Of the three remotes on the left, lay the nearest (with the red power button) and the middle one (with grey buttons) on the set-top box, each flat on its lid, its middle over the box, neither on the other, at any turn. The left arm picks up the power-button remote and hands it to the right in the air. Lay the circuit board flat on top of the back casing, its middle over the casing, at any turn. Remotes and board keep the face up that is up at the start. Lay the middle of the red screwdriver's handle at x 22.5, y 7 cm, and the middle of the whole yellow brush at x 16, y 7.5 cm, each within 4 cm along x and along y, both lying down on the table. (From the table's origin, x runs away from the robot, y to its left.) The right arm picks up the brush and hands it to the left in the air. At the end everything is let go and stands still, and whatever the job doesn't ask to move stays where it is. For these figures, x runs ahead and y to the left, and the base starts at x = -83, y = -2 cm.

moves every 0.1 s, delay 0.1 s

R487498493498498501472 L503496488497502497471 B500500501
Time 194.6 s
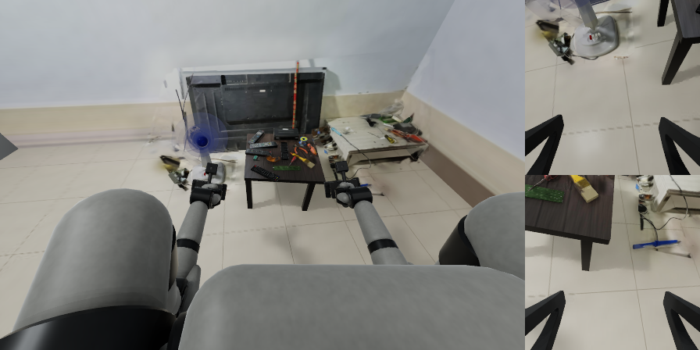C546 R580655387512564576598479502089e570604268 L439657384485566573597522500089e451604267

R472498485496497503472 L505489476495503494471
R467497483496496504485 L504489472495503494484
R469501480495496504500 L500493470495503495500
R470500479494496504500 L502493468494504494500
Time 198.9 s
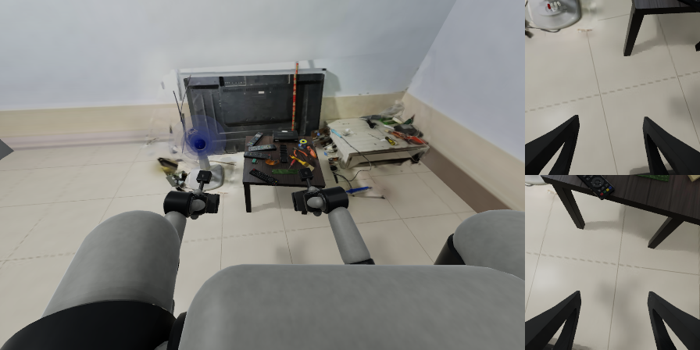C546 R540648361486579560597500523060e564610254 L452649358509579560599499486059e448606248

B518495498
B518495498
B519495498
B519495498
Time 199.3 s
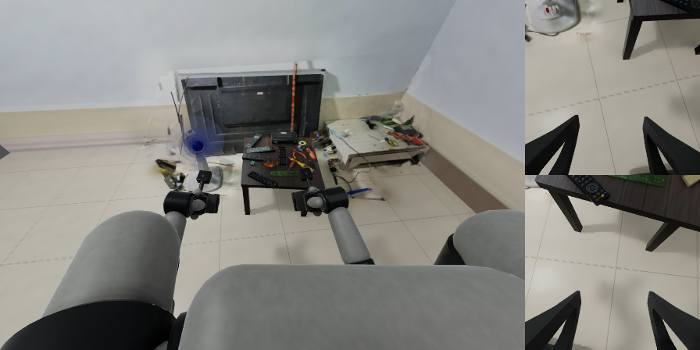C546 R539648363486579560597500523060e563610257 L451649360509579560599499486059e447606251

B519495497
B518495497
B518495498
B518495498
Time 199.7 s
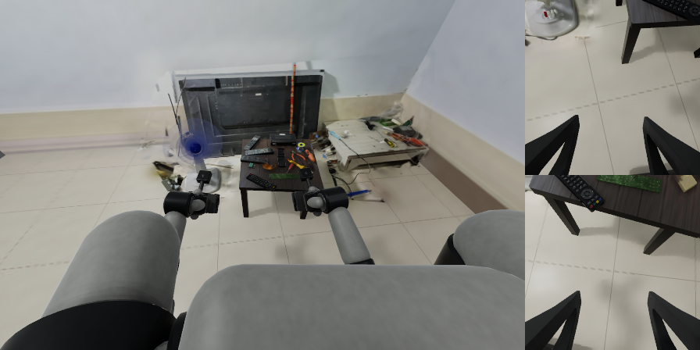C545 R540649363486579560597500523060e564611257 L452650360509579560599499486059e448607250

B518495498
B519495498
B519495498
B519495497
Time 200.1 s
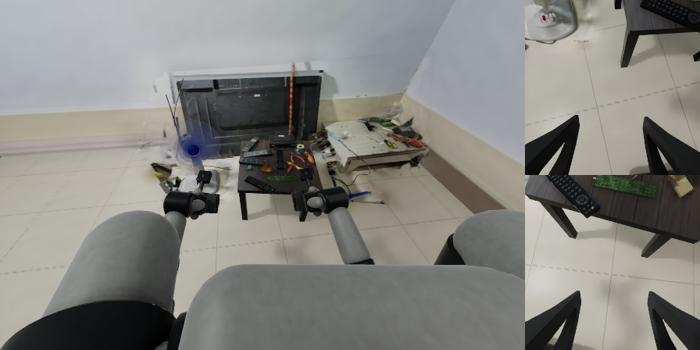C546 R538648364486579560597500523060e562610257 L450648361509579560599499486059e446605251

B518495497
B518495498
B518495498
B518495498
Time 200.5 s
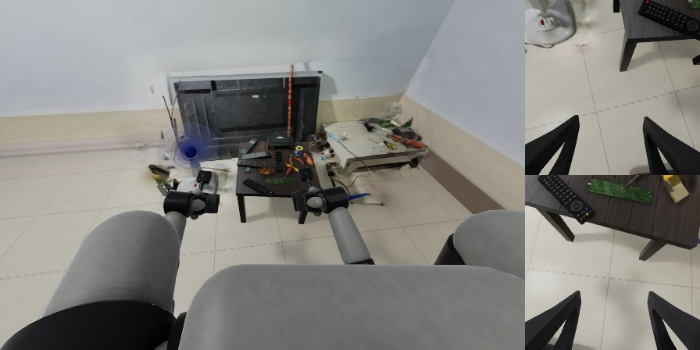C546 R538648363485579560597500524060e563610256 L450649359508579560599499487059e447606249

B519495498
B519495497
B519495497
B518495498
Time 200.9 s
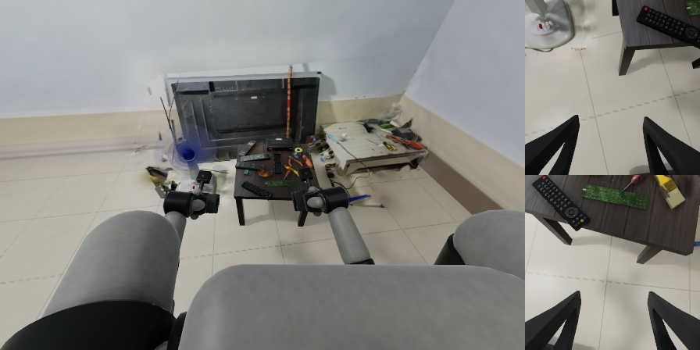C546 R540646359486579560597500523060e563608252 L451647356509579560599499486059e447604246

B518495498
B518495498
B518495498
B518495498
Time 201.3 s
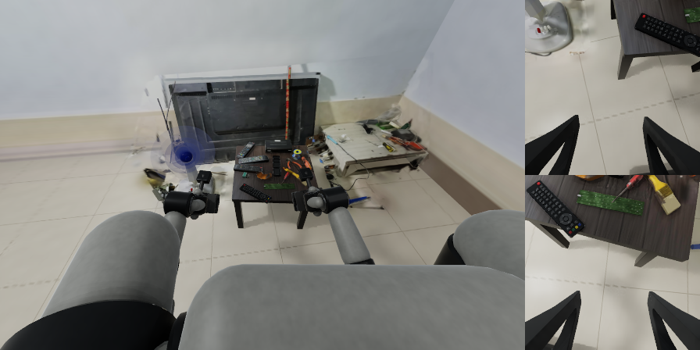C546 R538648361486579560597500523060e562610254 L450649358509579560599499486059e446606248

B519495497
B519495497
B519495498
B519495498
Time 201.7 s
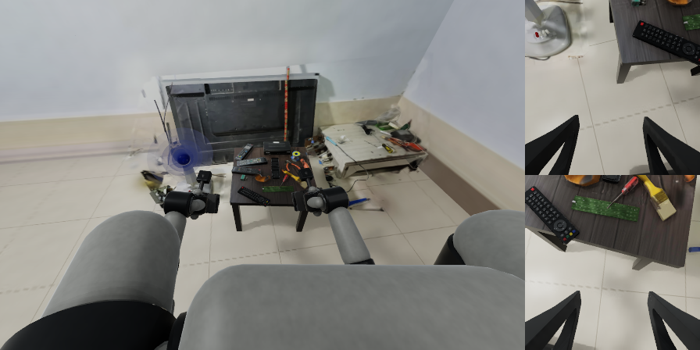C546 R540649360485579560597500525060e566611254 L452649355508579560599499488059e449606245

B518495498
B518496498
B518496498
B518495498
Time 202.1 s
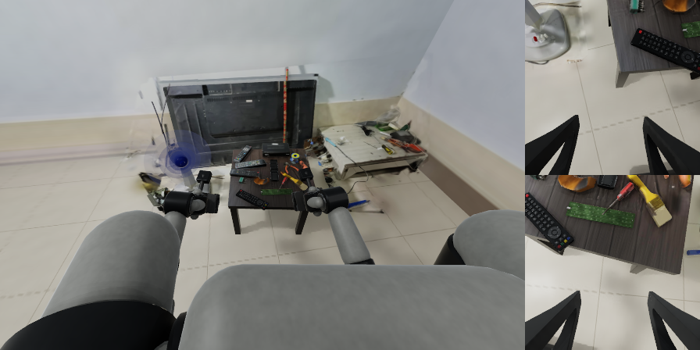C545 R540646364486579560597500524060e565608257 L452647360509579560599499487059e448603250

B518495497
B518495497
B519495498
B519495498
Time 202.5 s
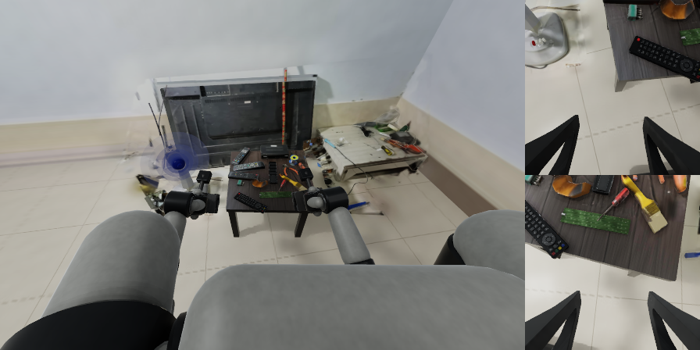C545 R537645364486579560597500524060e561607257 L449646360509579560599499486059e445603251

B519495498
B519495497
B518495498
B518495498
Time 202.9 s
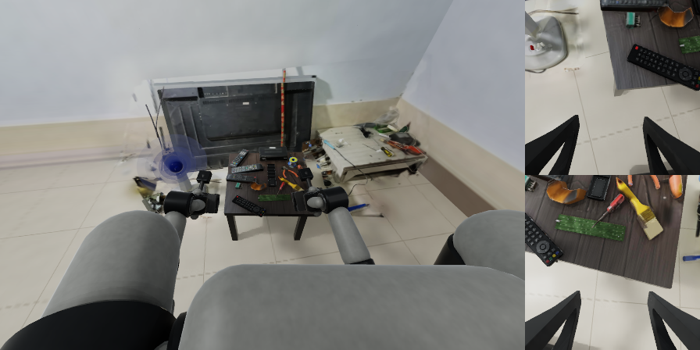C544 R539645363487579560598500522060e561607256 L451645362510579560599499485059e445602252

B518495498
B518495498
B518495497
B519495497
